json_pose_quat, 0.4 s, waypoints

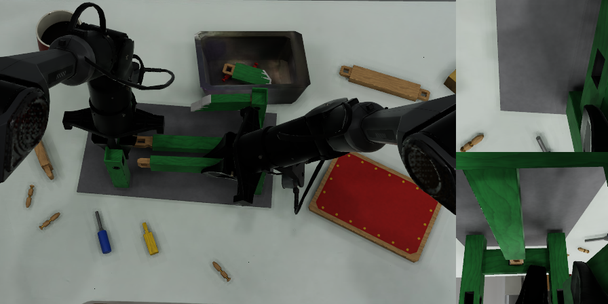R 333 54 90, 4 71 -70, -100 6 0, 15. L 369 200 67, -17 3 -98, -2 -100 -3, 14. Camera -23 23 955, 40 1 -92, 2 -100 0
{"right": {"position": [0.333, 0.054, 0.090], "rotation": [0.282, -0.633, 0.670, 0.267], "gripper": 0.015}, "left": {"position": [0.369, 0.200, 0.067], "rotation": [0.014, -0.996, 0.007, 0.087], "gripper": 0.014}}

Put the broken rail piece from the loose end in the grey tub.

{"right": {"position": [0.333, 0.055, 0.090], "rotation": [0.280, -0.631, 0.673, 0.264], "gripper": 0.000}, "left": {"position": [0.365, 0.190, 0.069], "rotation": [0.015, -0.996, 0.008, 0.088], "gripper": 0.000}}
